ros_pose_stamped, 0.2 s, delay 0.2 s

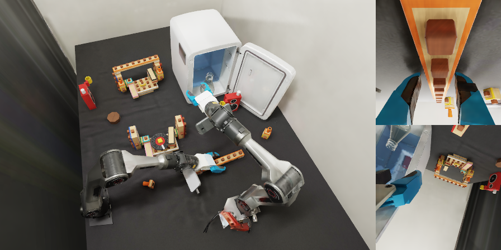R 431 -111 280, 79 21 -57, -43 86 -28, 55. L 195 -223 21, 23 -61 -76, 94 34 0, 54. Camera -191 -45 1030, 51 -3 -86, -3 -100 1
right_pose: {position: {x: 0.4305, y: -0.1106, z: 0.2802}, orientation: {x: -0.267, y: 0.846, z: -0.023, w: 0.461}}
right_gripper: {position: 0.0551}
left_pose: {position: {x: 0.1947, y: -0.2234, z: 0.0208}, orientation: {x: 0.538, y: 0.769, z: -0.197, w: 0.285}}
left_gripper: {position: 0.0544}

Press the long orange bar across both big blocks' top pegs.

right_pose: {position: {x: 0.4305, y: -0.1107, z: 0.2802}, orientation: {x: -0.267, y: 0.846, z: -0.023, w: 0.461}}
right_gripper: {position: 0.0556}
left_pose: {position: {x: 0.1955, y: -0.2222, z: 0.0208}, orientation: {x: 0.538, y: 0.769, z: -0.196, w: 0.285}}
left_gripper: {position: 0.0127}
